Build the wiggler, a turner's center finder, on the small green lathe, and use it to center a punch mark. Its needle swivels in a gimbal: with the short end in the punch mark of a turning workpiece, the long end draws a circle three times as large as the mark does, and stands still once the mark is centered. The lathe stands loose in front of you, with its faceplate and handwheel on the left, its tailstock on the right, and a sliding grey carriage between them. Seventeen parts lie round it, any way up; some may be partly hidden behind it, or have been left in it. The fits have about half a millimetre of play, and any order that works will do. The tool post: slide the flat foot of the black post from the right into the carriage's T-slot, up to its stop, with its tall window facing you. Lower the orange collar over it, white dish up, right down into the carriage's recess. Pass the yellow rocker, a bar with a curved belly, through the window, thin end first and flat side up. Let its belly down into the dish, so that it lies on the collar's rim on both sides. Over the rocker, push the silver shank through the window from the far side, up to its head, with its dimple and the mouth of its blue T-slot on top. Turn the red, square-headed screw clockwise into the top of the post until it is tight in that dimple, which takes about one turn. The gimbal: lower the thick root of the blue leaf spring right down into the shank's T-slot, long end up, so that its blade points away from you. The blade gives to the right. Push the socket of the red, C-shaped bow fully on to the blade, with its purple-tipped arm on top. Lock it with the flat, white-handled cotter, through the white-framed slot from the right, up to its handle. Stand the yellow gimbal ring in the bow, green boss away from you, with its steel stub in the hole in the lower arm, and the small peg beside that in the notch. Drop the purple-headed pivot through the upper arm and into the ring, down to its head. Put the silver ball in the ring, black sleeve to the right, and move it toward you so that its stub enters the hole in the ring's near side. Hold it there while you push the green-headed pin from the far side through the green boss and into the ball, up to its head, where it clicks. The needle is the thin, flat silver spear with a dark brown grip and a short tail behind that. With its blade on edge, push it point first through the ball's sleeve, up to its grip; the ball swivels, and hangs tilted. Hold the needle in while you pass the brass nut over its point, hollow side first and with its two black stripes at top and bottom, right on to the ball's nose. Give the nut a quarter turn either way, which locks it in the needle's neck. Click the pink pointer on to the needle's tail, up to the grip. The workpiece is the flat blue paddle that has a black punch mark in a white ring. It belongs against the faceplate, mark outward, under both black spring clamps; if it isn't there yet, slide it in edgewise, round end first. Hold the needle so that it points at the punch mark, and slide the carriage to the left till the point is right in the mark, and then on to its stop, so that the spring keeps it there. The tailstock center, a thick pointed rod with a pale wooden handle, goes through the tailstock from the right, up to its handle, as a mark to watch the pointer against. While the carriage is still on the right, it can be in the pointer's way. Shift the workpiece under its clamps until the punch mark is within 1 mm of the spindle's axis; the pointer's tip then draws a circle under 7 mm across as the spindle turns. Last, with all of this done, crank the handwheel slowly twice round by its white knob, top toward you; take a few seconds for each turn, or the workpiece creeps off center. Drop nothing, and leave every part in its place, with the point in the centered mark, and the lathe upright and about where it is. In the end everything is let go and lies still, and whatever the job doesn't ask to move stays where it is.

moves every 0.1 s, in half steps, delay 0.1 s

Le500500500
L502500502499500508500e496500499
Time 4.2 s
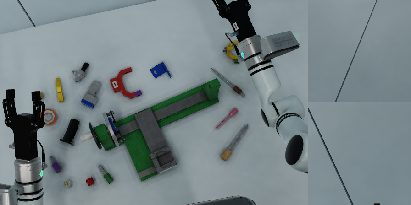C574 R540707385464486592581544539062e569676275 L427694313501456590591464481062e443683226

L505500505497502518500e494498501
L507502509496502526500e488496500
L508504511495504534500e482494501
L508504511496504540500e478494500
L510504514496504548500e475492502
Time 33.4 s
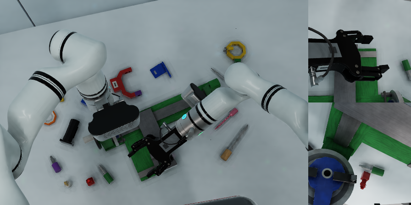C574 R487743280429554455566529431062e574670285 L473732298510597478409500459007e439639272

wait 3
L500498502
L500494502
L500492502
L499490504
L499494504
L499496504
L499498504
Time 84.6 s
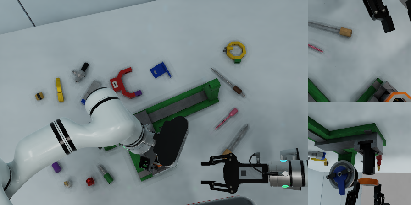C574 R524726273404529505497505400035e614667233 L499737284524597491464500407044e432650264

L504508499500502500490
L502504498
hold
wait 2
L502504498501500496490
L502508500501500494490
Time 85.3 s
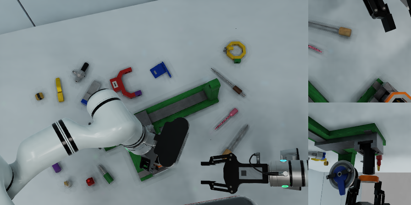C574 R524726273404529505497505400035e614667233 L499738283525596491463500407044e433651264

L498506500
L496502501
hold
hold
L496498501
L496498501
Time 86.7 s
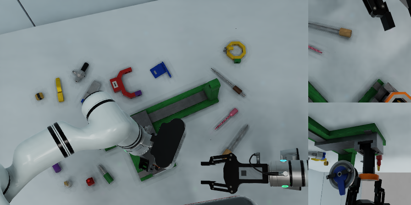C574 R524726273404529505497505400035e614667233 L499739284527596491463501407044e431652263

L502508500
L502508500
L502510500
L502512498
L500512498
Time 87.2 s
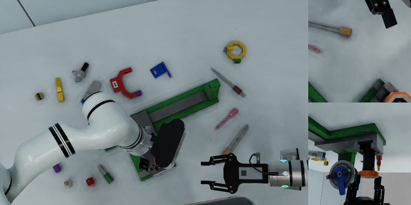C574 R524726273404529505497505400035e614667233 L499741284527596491463501407044e432653263

L500514500
L500512500
L502512500
L502512500
L500510500
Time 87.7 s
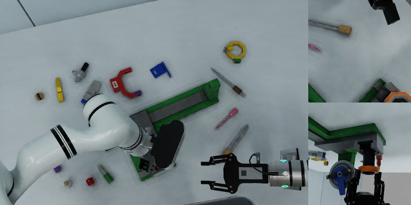C574 R524726273404529505497505400035e614667233 L499744284527596491463501407044e432654262

L500512500
L500514500
L500512500
L502512500
L502514500
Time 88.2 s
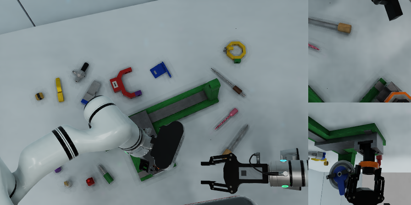C574 R524726273404529505497505400035e614667233 L499746283527596491463501407044e433655262

L500512500
L500510500
L500512500
L500512500
L500512500
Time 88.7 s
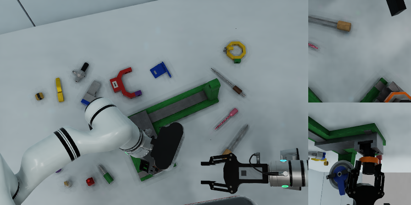C574 R524726273404529505497505400035e614667233 L499749283527596491463501407044e434656261

L500514500
L500512500
L500512500
L500512500
L500512500
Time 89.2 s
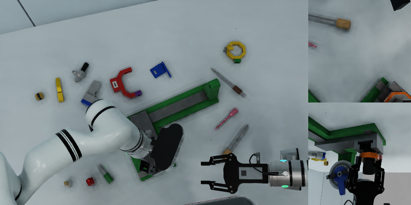C574 R524726273404529505497505400035e614667233 L499751283527596491463501407044e434658261

L500512500
L500514500
L500512500
L500506502
hold
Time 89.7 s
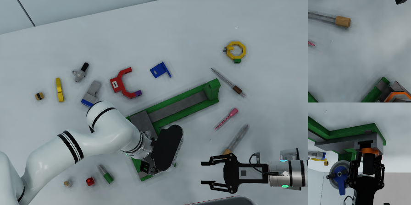C574 R524726273404529505497505400035e614667233 L499754283527596491463501407044e435659260

L500500500
hold
hold
hold
hold
L500500500500500500514
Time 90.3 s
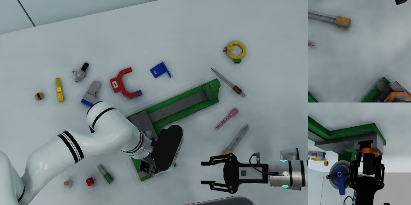C574 R524726273404529505497505400035e614667233 L499754283527596491463501407044e435659260

L500500500500500500511
L500500500500500500508
hold
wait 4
L493474503
L485448506
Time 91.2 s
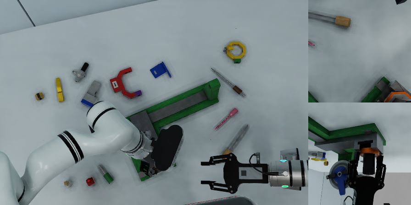C574 R524726273404529505497505400035e614667233 L499752283527596490463501407053e433657260

L465434515502486500495
L449434514502474502495
L437438514503468505486
L435440516503464505488
L433440516503464505482
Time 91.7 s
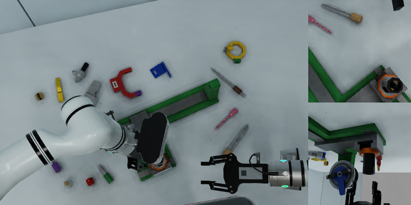C574 R524726273404529505497505400035e614667233 L489736286527596497482502402042e423650258

L433440514503464507487
L433440514503464507489
L435438514503464505494
L435440514503462505500
L435442514503462505500
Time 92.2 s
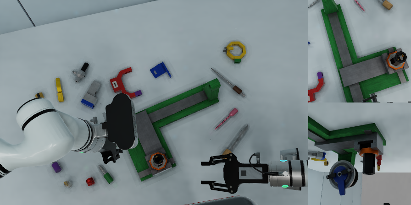C574 R524726273404529505497505400035e614667233 L474720289523597508516504401023e411640252

L437446514503464505500
L437452514504464503500
L443462517504464503500
L445470517504462503500
L450480520504464501500
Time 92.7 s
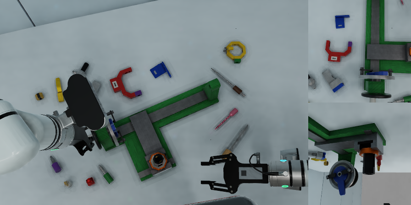C574 R524726273404529505497505400035e614667233 L458707294515597519552508415022e404631245

L450490520504464499500
L453502525506462499500
L457510528506464499500
L465522529507466497500
L467532531507464495500
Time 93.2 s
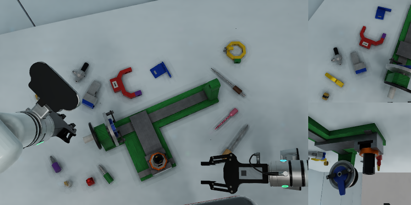C574 R524726273404529505497505400035e614667233 L447708301509596528578511438022e402632240

L473546532507464495500
L474554534509464493500
L482558534509468493500
L483562532507470493500
L493544521505480495500
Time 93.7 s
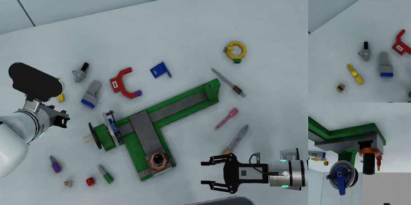C574 R524726273404529505497505400035e614667233 L439721310503593537594511467022e404642238

L493544521505480495500
L489554531507474493500
L491548521505480495500
L493548521505480495500
L489556531507472493500
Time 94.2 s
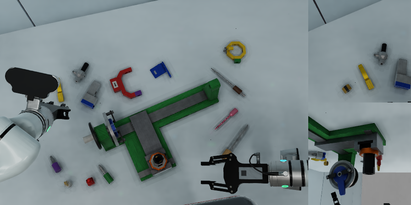C574 R524726273404529505497505400035e614667233 L436732317499590543599508487022e408652237

L493548521505480495500
L497546522505482495500
L490548527507476495500
L495548521507478495500
L502528512503490496500
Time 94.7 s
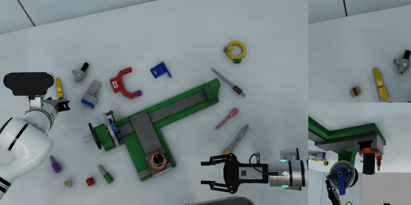C574 R524726273404529505497505400035e614667233 L432745323493588547600504508022e414661237

L500522510503492496500
L495520515505490497500
L498522510502490498500
L499518508502490498500
L502514511502494498500
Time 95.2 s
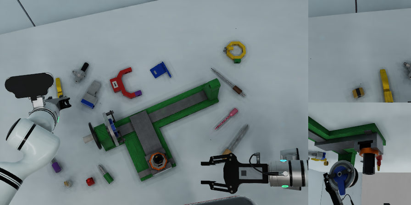C574 R524726273404529505497505400035e614667233 L431750326490587548599502517022e419665238

L501512508502496498500
L501510508502494498500
L499510508500494498500
L501510506500496498500
L501508506502496498500
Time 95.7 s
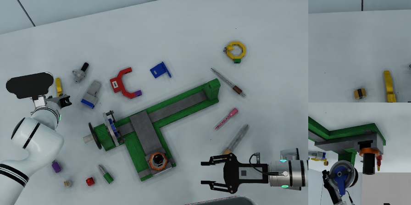C574 R524726273404529505497505400035e614667233 L430753328489587549598501521022e421667239

L501506504
hold
hold
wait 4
L497514522
L491528541
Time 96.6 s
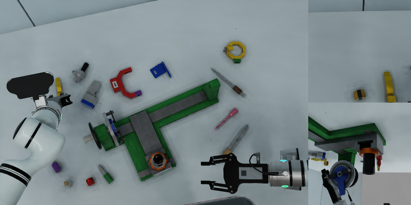C574 R524726273404529505497505400035e614667233 L430754329488586549597500523022e422667240

L501518531
L505514529
L497522530
L499520530
L507510519
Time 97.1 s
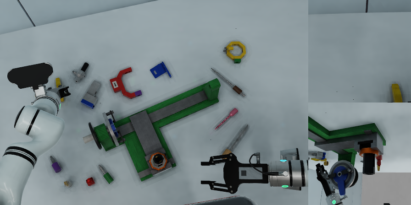C574 R524726273404529505497505400035e614667233 L427760336488586549597501523022e428667247

L506508513
L500512512
L500514512
L504510511
L505508509
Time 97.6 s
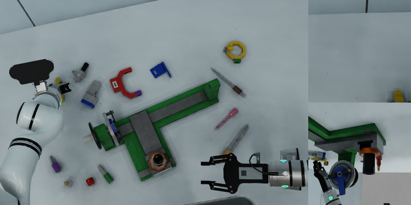C574 R524726273404529505497505400035e614667233 L427764340488586549597500523022e433666252

L503508507
L503508507
L503510507
L503506507
L505502505
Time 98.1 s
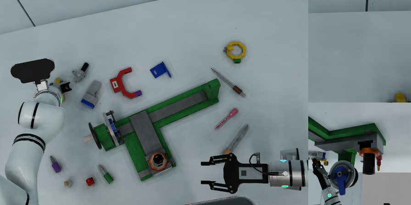C574 R524726273404529505497505400035e614667233 L427766341488586549597500523022e436666254

L504500503
L502500500498502500478
L502500500498502500478
L502500500500500498489
L500500498500500500489
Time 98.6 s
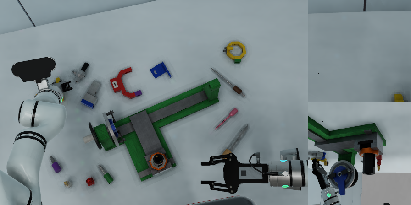C574 R524726273404529505497505400035e614667233 L427766342489587549598500522012e437665255

L498500498500500500489
hold
hold
hold
hold
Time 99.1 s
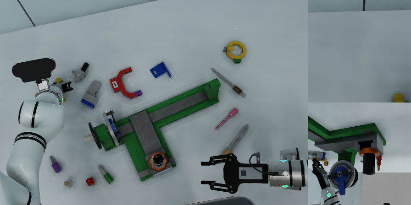C574 R524726273404529505497505400035e614667233 L427766341489587549598500522012e436665255

hold
hold
hold
R484470526497490506489 L503472496
R469440552496480512489 L505444493498498498490
R463424569499474516493 L510438475491494491490
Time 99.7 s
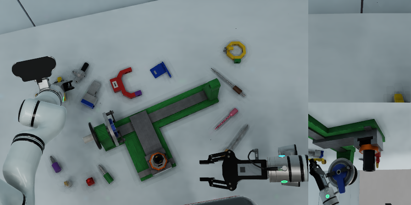C574 R522723276403526500501502400028e614667238 L429762341490587549597498522012e433665253

R465426565498474514500 L521444457485486479490
R465424565498474514500 L536446453482484473490
R463424565498474514500 L538450451480484473490
R475456541501484508500 L540452456482486475490
R488482512501494504500 L539454460484486475490
